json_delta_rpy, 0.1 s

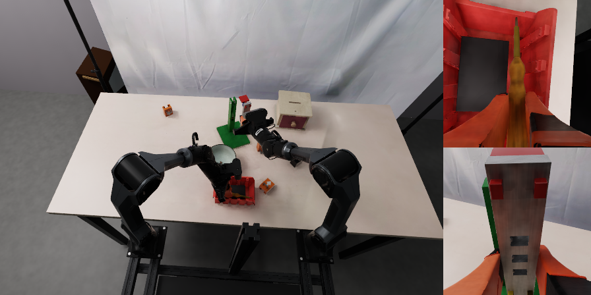R 448 -49 183, 87 36 -34, 39 -92 0, 28. L 169 13 78, -20 -44 -88, -96 -7 26, 15. Camera -193 48 943, 54 0 -84, 2 -100 2

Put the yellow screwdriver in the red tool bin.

{"right": {"grip": 0.00}, "left": {"position": {"x": -0.5, "y": 0.0, "z": 0.3}, "grip": 0.00}}
